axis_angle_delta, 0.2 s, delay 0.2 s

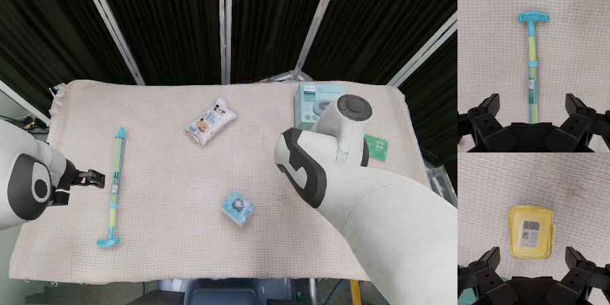R 542 -226 117, 3 -1 -100, -31 95 -1, 85. L 389 405 198, 0 0 -100, -13 99 0, 85. Camera 254 2 867, 36 3 -93, 7 -100 0

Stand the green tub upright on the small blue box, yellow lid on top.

right position: 1.1 -0.5 -2.0; rotation: -0.07 0.65 0.76 2.0; gripper: 8.5
left position: 0.0 0.0 0.0; rotation: 0.49 0.61 -0.62 0.1; gripper: 8.5
